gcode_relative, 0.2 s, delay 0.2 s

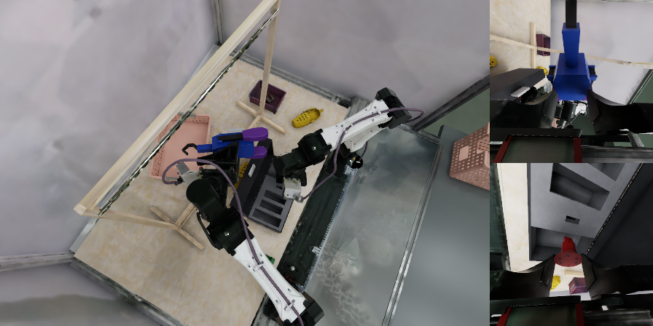R 189 -99 93, 9 22 -97, 91 37 17, 57. L 344 13 360, 40 -88 -26, 14 -22 97, 62. Camera 206 209 1007, 14 -27 -95, -89 -46 0

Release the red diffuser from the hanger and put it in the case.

T1 G91 G1 X0.3 Y-0.1 Z-4.8 A0.0 B0.0 C0.0 S15.7
T2 G91 G1 X0.0 Y0.0 Z0.0 A0.0 B0.0 C0.0 S21.5
